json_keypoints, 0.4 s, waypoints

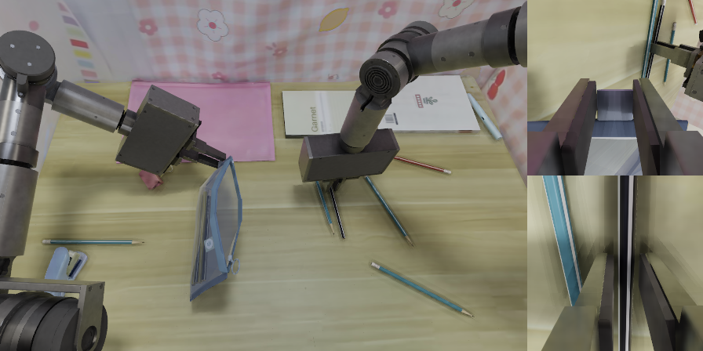R 507 -83 12, 1 0 -100, 9 -100 0, 11. L 533 148 85, -8 -81 -58, 15 -58 80, 16. Camera 212 81 586, 49 -4 -87, -4 -100 2
{"right": {"points": [505.9, -83.0, 132.1, 505.6, -67.2, 12.1, 508.5, -98.3, 12.1]}, "left": {"points": [542.0, 245.1, 154.3, 535.6, 137.1, 99.3, 530.3, 158.2, 70.3]}}

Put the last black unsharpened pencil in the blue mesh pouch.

{"right": {"points": [504.9, -83.4, 132.9, 504.7, -68.7, 12.9, 507.4, -97.4, 12.9]}, "left": {"points": [542.2, 245.3, 154.2, 534.7, 142.1, 92.7, 531.7, 153.7, 76.7]}}
